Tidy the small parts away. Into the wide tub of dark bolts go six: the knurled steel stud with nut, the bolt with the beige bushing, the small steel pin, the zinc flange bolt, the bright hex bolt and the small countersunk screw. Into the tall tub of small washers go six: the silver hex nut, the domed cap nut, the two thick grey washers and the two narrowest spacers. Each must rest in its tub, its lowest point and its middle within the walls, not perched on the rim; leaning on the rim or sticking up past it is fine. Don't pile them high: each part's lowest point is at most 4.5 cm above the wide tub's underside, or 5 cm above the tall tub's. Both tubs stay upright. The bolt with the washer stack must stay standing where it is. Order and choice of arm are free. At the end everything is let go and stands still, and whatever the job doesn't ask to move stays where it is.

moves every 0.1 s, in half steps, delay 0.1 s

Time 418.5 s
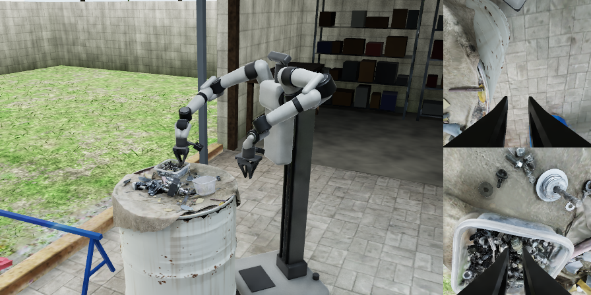C520 R451693706498600498480497402014e493606777 L528680633500600500582500443021e600578630

R607520475504496498509
R587528482504498498505
R569530486
R535534495
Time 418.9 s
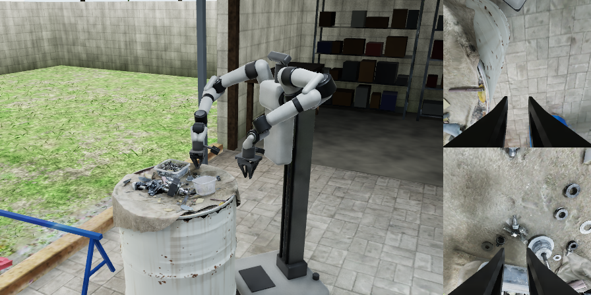C520 R470696701498600499481499402022e494606779 L528680633500600500582500443021e600578630

R525536497
R514526502
R508516507
R505508506
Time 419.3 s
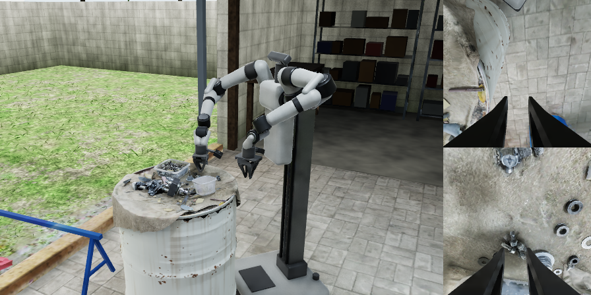C520 R473700700498600499482499402022e494608778 L528680633500600500582500443021e600578630

R505508506
R505508506
R504506505
R503504501
